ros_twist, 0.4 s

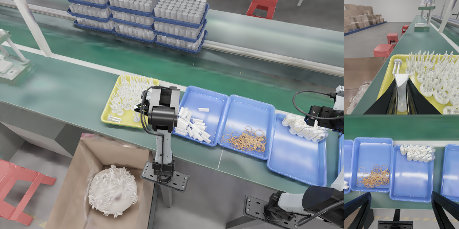R 282 -268 312, 47 3 -88, 3 -100 -2, 98. L 238 455 122, -22 96 -18, 97 22 -2, 16. Camera -234 107 923, 52 18 -84, 33 -95 -1

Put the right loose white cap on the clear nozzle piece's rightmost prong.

right_twist: {linear: {x: 0.000, y: 0.000, z: 0.000}, angular: {x: 0.00, y: 0.00, z: 0.00}}
right_gripper: {position: 0.098}
left_twist: {linear: {x: 0.000, y: 0.000, z: 0.000}, angular: {x: 0.00, y: -0.02, z: 0.01}}
left_gripper: {position: 0.012}
